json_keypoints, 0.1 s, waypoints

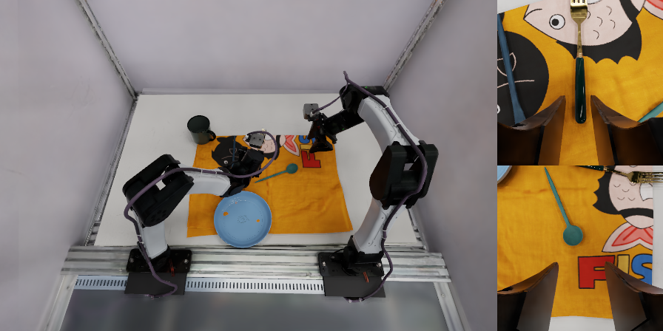R 368 -185 160, -1 73 -68, 100 0 -1, 53. L 355 12 46, 83 -21 -52, -25 -97 -1, 29. Camera -111 16 850, 49 1 -87, 2 -100 0
{"right": {"points": [369.5, -273.0, 242.1, 331.7, -185.3, 160.7, 405.2, -185.0, 160.1]}, "left": {"points": [256.1, 37.4, 108.3, 349.0, -12.1, 45.6, 361.5, 35.7, 45.9]}}

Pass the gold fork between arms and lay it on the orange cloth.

{"right": {"points": [368.7, -273.0, 242.4, 330.4, -185.3, 161.2, 404.1, -185.0, 160.2]}, "left": {"points": [255.5, 38.7, 106.7, 347.9, -11.2, 43.4, 360.8, 37.0, 44.0]}}
